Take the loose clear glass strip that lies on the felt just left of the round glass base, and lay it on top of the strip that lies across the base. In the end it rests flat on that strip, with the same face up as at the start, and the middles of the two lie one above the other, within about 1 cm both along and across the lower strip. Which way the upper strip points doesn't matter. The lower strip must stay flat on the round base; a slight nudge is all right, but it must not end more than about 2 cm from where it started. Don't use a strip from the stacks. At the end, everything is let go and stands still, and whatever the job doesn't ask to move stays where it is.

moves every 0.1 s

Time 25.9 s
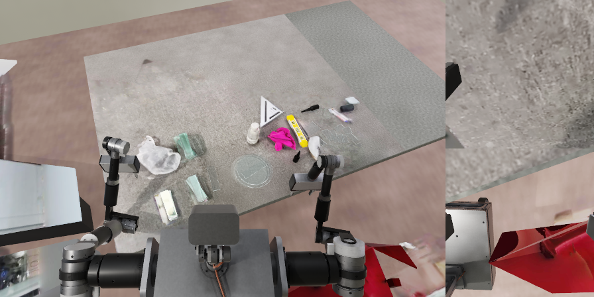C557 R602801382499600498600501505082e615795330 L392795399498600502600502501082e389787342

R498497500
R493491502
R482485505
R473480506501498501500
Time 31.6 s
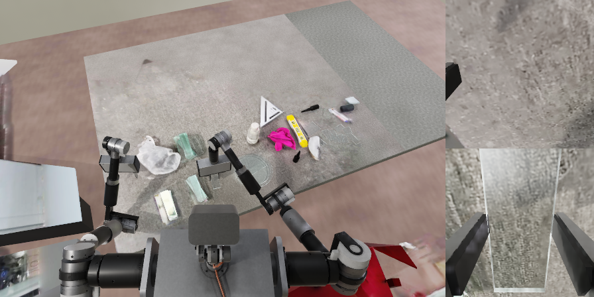C557 R498797401501600500597499526037e558767354 L392795399498600502600502501082e389787342

R513468504
R527472508e518491516
R539476510e527496516
R552486513
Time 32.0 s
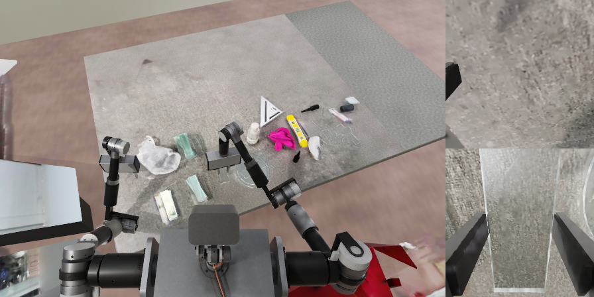C557 R511786404500600500597500526037e566765360 L392795399498600502600502501082e389787342

R560494515
R564499516
R563501515
R554506512
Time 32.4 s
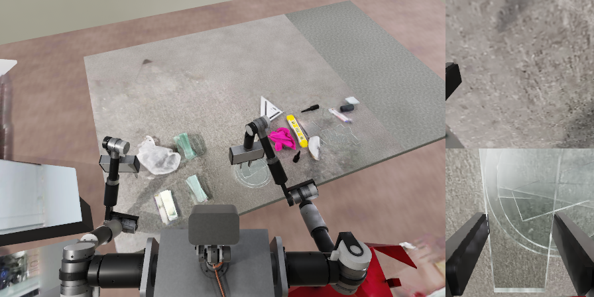C557 R537785411500600500597500526037e583768363 L392795399498600502600502501082e389787342

R546510510e526512495
R532514507e515513492
R518516503
R509515501
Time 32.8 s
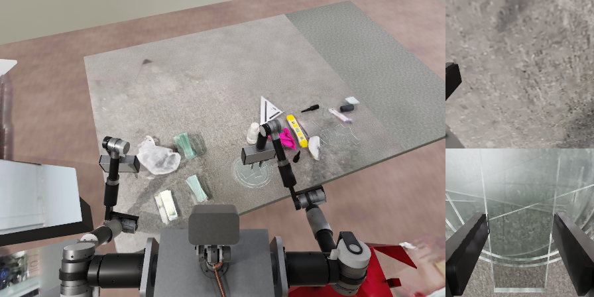C557 R549791413500600500597500526037e590773360 L392795399498600502600502501082e389787342

R503514500
R501510500
R501507500
R500503500
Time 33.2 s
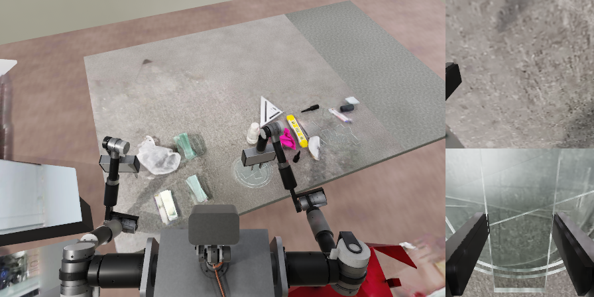C557 R549795413500600500597500526037e591775359 L392795399498600502600502501082e389787342

Re495502498
Re495502498
hold
hold
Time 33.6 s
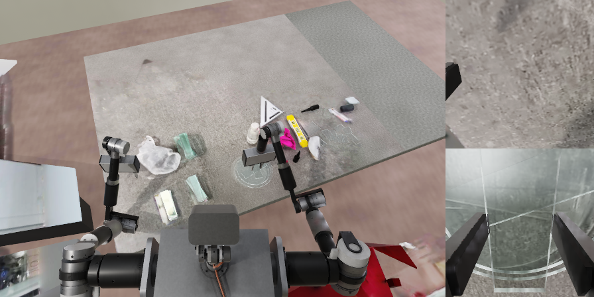C557 R550795414500600501597499525037e591775358 L392795399498600502600502501082e389787342

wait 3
R500503499
R499507499
R499510499
R499510499
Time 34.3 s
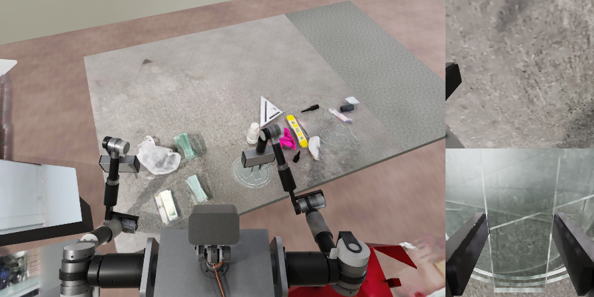C557 R549798413500600501597500525037e591777357 L392795399498600502600502501082e389787342

R499509499
R500508499
R500506499
R500504500
